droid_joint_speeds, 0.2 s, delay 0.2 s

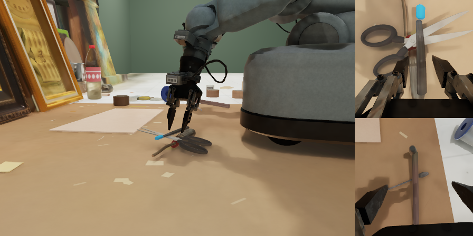R joints -82 17 -2 121 78 -27 43, 292 -349 171, 40 -10 -91, 14 -98 17, 101. L joints 91 -75 -13 -105 -76 -14 -72, 200 269 45, 15 33 -93, 97 -24 7, 39. Camera -32 979 215, 30 -93 -19, -95 -31 0

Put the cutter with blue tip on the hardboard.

[0.00, 0.00, 0.00, 0.00, 0.00, 0.00, 0.00, 0.00, -0.06, 0.17, 0.14, 0.00, -0.14, -0.17, -0.04, 1.00]
